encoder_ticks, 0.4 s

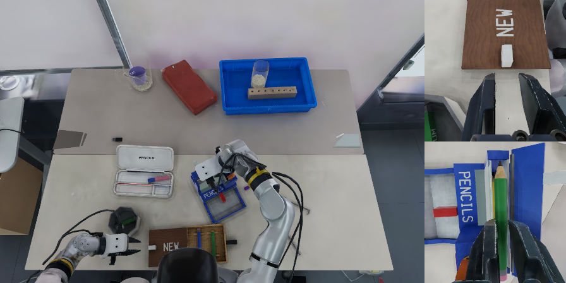R joints -107 -47 108 30 46 -5 69, 340 -72 134, -2 34 -94, 91 39 12, 9. L joints -32 104 -78 -7 -46 -41 -51, 140 180 68, 0 -76 -65, -100 0 0, 20. Camera 36 -45 1039, 42 -3 -91, -7 -100 0
825,1511,3271,2386,2572,1995,2835,9,1687,3233,1164,1974,1522,1586,1473,20

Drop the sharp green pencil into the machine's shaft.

834,1516,3275,2386,2560,1986,2816,0,1687,3233,1164,1974,1522,1586,1473,20
